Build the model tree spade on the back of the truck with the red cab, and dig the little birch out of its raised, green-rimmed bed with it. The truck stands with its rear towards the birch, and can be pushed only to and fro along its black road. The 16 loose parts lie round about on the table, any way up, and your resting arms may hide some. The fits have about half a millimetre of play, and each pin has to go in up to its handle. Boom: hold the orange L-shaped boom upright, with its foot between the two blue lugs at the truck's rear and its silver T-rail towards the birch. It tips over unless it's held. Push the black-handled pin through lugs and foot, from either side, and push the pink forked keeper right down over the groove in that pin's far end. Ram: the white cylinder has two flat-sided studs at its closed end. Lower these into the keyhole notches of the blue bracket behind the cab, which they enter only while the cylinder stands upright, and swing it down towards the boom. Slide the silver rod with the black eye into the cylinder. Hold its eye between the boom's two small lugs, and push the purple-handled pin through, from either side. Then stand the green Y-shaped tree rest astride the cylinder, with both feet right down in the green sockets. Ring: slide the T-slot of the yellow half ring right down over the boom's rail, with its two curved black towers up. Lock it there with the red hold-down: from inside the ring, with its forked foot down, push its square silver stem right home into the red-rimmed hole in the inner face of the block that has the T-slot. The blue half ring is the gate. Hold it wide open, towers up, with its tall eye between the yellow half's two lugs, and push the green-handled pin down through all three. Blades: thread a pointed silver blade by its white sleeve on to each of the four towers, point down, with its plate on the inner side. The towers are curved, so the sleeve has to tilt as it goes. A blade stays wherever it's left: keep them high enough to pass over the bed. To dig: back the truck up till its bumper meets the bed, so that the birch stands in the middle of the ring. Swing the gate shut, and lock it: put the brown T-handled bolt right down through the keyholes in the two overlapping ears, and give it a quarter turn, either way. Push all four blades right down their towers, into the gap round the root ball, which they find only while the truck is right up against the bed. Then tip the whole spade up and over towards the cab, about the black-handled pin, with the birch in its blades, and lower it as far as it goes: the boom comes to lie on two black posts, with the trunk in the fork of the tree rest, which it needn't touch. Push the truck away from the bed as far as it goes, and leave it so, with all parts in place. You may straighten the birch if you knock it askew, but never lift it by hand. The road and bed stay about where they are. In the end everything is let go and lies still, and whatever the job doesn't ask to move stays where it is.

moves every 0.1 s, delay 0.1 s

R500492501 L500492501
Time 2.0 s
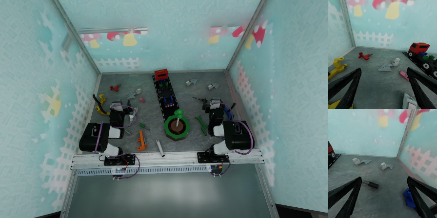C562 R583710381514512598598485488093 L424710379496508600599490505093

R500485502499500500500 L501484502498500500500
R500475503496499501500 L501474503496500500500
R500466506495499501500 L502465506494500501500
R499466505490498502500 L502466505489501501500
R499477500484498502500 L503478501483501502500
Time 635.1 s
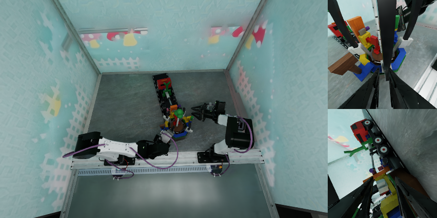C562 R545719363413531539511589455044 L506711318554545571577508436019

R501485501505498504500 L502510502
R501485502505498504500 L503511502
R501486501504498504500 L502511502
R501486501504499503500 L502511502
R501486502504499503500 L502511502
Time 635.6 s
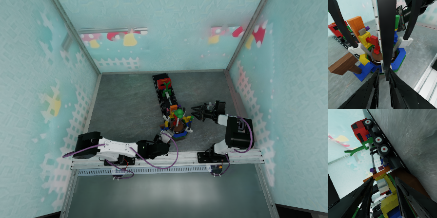C562 R545719363413530538511589455044 L506711318554545571577508436019

R501486502504499503500 L502511502
R501486502504499503500 L503511502
R501486502504499503500 L503510502
R501486502505499503500 L502511502
R501486502505499503500 L502510502
R501486501505498503500 L502511502
R501486501504498503500 L502511502
R501486501504498503500 L502511502
R501486501504498503500 L502511502
R501486501504498503500 L502511502
R501486501504498503500 L502511502
R501486501504498503500 L502511502
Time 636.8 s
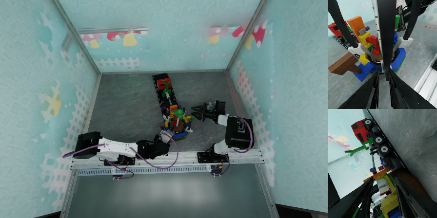C562 R545719363413529539510589456044 L506711318554545571577508436019

R501487502504499502500 L503511502
R500490502504499502500 L502511502
R500493502 L502511502
R500496503 L502511502
R500496503 L503511502
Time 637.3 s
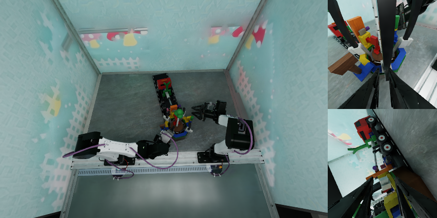C562 R545717363412527538509590458044 L506711318554545571577508436019

R501497503 L502511502
R501497503 L502510502
R501497503 L504502501500501499500
R501497503 L505493500500500495500
R500497503 L504490497504498494500
R500497503 L502487494507496492500
R500497503 L503481498512493489512
R500498503 L506475503515491486512
R500498503 L510469512516489483517
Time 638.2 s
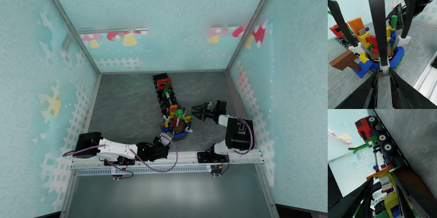C562 R545716363411526538509591459044 L506712316554541573577511437026

R500498502 L514464516516488480510
R500499502 L514463515514490480506
R500499502 L513464514512491481500
R500499502 L509467511509493483500
R500499502 L507470510507494485500
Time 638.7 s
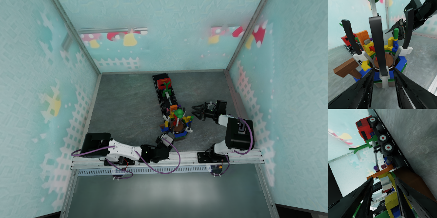C562 R545716363411526539509591459044 L509708319552525582582512444039

R500499502 L505475507505495487500
L503480506504496489500
L502483505503496491500
L501485505502496492500
L502485505502496492500
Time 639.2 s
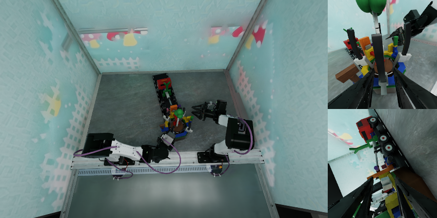C562 R545716363411526539508591459044 L510705319552519583583510446039

L502485505501497492500
L502485504501497492500
L502485504501497492500
L502485504501497492500
L502485504501497492500
L502485504501497492500
L502486504501497492500
L503487504501498493500
L503490503501498495500
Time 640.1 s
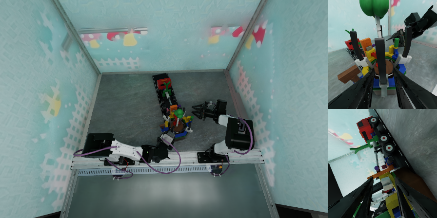C562 R545715364411525539508591460044 L510704320551517584584509447039

L502493502501499497500
L502494502
L503495501
L503495501
L503495501
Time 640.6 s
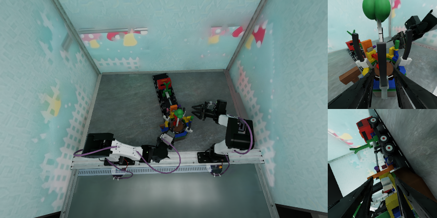C562 R545716364411525539508591459044 L510703320551516585585507448039

L503495501
L503495501
L503495501
L503496501
L502496501
L502496501
L502496501
L502496501
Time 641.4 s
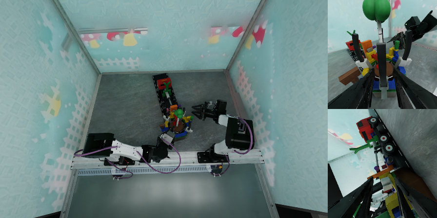C562 R545716364411525539508591459044 L510702320551515585585507448039

L502496501500500498461
L502497501500500498461
L502497501500500498477
L502497500500500499489
L502497500500500500489
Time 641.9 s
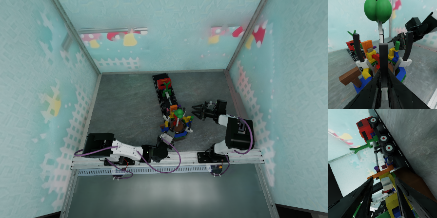C562 R545716364411525539508591459044 L510702321550514585586506449012

L502497500500500500489
L502497500
L502497500
L502497500
L502497500
L502497500
L502498500
L501498500
L501498500
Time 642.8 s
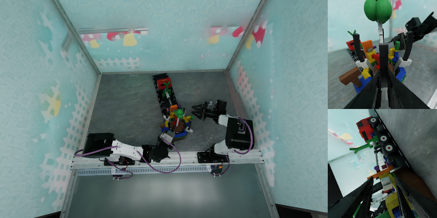C562 R545716364411525539508591459044 L510702321550515585586505449012

L501498500
L501498500
L501498500
L501498500
L501498500
L501498500
L501498500
L501498500
L501498500
L501498500
L501498500
L501498499
L501498500
L500491504497500498490
L499483508494500496490
L497477512491499495490
L495472515489499493490
L494469517489497490490
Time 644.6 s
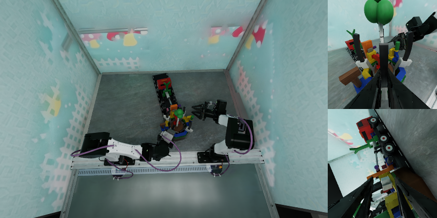C562 R545716364411525539508591459044 L511700322550520584585504448012

L493466519489496489490
L492464521490495488490
L491461523491494487490
L491460525491494487490
L490459526491493487490
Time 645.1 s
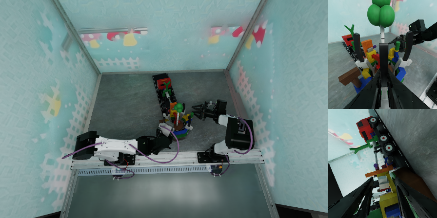C562 R545716364411525539508591459044 L510694327552531580585493448012

L489459528490493487490
L489460530489494487490
L488461531489494488490
L488462532489494488490
L488465532489494489490
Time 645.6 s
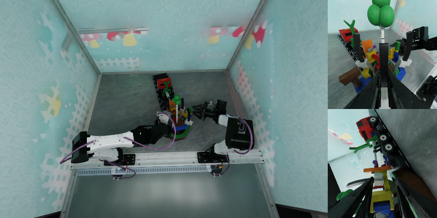C562 R545716364411525539508591459044 L508687334553543574585480451012

L488467532489494489490
L488469533489494490490
L489471534488494491490
L490474535488494491490
L489477535488495492490
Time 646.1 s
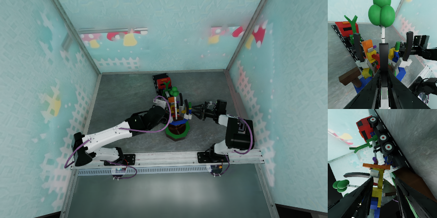C562 R545716364411525539508591459044 L505681342555553565584467456012

L489480535488495492490
L489482535487495493490
L490485535487495493490
L490487535486496494490
L490491534486496494490
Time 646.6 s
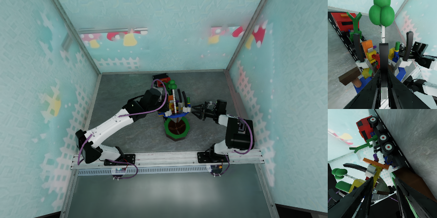C562 R545716364411525539508591459044 L503677353558562552582454465012

L490493533485496494490
L490495532485497494490
L491497532484497494490
L491499532484497494490
L491501531484498495490
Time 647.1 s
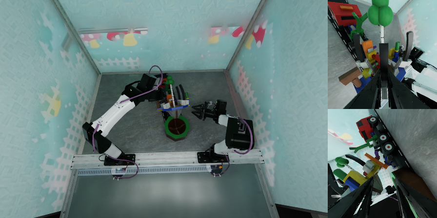C562 R545716364411525539508591459044 L500675366562570537579442477012

L492503529483498495490
L492504529483498495490
L492505526485498495490
L493505523487498496490
L494505518490498497490
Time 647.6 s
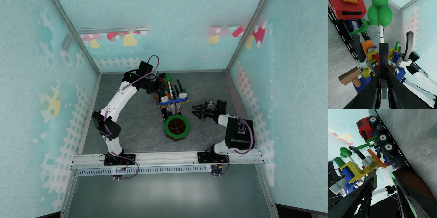C562 R545716364411525539508591459044 L497676377565573522575435491012

L496504514493498498490
L496504512495498498490
L496504510496498498490
L496504510497498499490
L496505510497497499490
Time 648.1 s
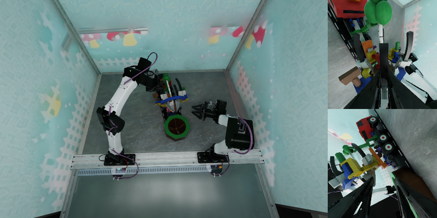C562 R545716364411525539508591459044 L496677381567573517574433496012

L496504511497497499490
L496505511497497499490
L496505512497497500490
L495505512497497500490
L496505512497497500490
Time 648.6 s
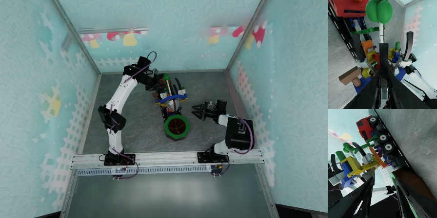C562 R545716364411525539508591459044 L495677382567573514574432499012

L496505510498497500490
L496504508
L497504507
L497503506
L497503506
L497503506
L497503507
L497503507
L498503506
L498503506
L498503506
L498503506
L497503506
L498503506
L498503506
L498503506
L498503506
L498503506
L498503506
L498503505
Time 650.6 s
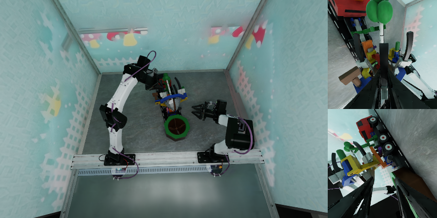C562 R545716364411525539508591459044 L495678383568573513573432501012

L499502505
L499502504
L499502505
L499502504
L499502504
R492504506496500498516 L501501502500500499490
R485509513493499497516 L502499499499500498490
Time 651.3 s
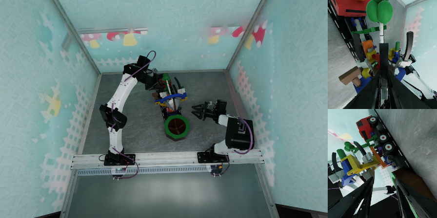C562 R545716364411526539508591459047 L495678384568573513573432502012

R479513516493500497510 L503499498
R478515516493501498500 L503498496498501497490
R485513512496503498500 L503498497498501498526
R491507512500504499500 L503498497498500498526
R497501511502504499500 L503498497498500498523
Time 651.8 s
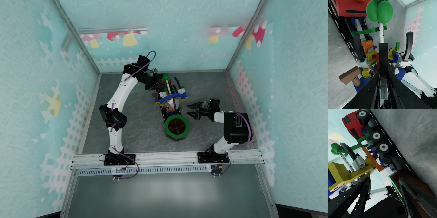C562 R537721366411531533512587452060 L494678385568572514573432502024

R499499509502504499500 L505501492496502498500
R500499506501503499500 L503497486495503499500
R500500504 L498493484494503499500
R500500504 L492487483494503499500
R500500503 L487486480492503500500
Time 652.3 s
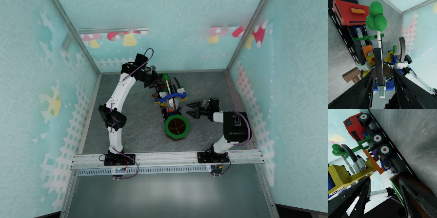C562 R537721368411531535512587453060 L492674388568570519572431499036

R500499503 L481496486492505500500
R500499503 L477506491493507500500
R500499503 L476521499497511500500
R500499503 L478528504501515498500
R500500503 L489525499501516497500
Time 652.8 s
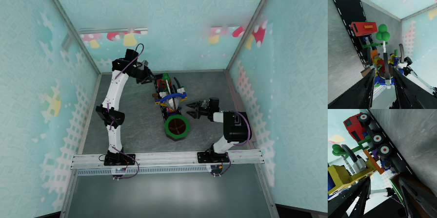C562 R537721368411531535512587453060 L482670392567570525573432496036

R500499503 L495524499505519495505
R500499502 L499521500510521493505
L500521500513522492508
L499517501516522491506
L500508499520522490508
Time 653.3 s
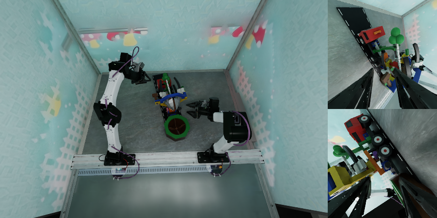C562 R537721369412531536511587453060 L471682399569569523573436476044

L503500497523522489505
L503498494524521489508
L503495493525520489506
L502493494526519489508
L502494495527519490505
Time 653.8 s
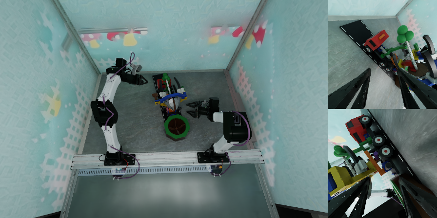C562 R537720369412531536511588453060 L465690405575560527564444448055

L501496495526518490500
L500498495525517490500
L499497494522514490500
L500495493520512490500
L505491490515511491500
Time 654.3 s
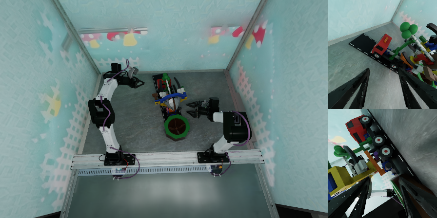C562 R537720369412531537511588453060 L458696410580550535556461427059

L508488489511510491500
L510487487508509491500
L510491485505508491500
L509495484502508492500
L510493484501507492500
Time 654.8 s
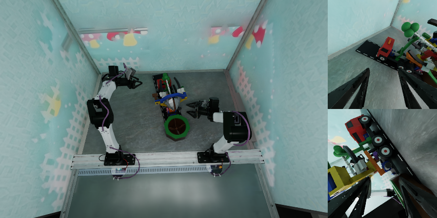C562 R537721369412531536511587453060 L454697413581543540554472420059

L510492484500507492500
L510495484498507491500
L511496483497507491500
L512496482496507492500
L515498480495507492500
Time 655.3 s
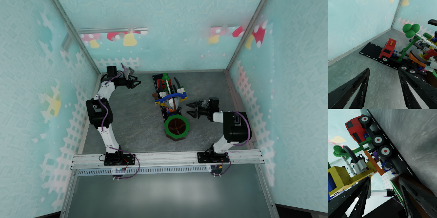C562 R537721369412531536511587453060 L452697415581539543554477419059

L516499479494507492500
L516499479494507492500
L516497479493507492500
L516496479494507493500
L516496479493507493500
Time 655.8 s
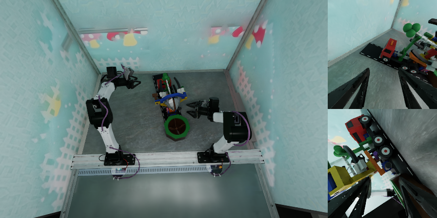C562 R537721369412531536511588453060 L452697415581539543554478419059

L516496479493507493500
L516496479493507493500
L516496479493507493500
L516496479493507493500
L515496480493507493500
L511496483494505494500
L509495488496504495500
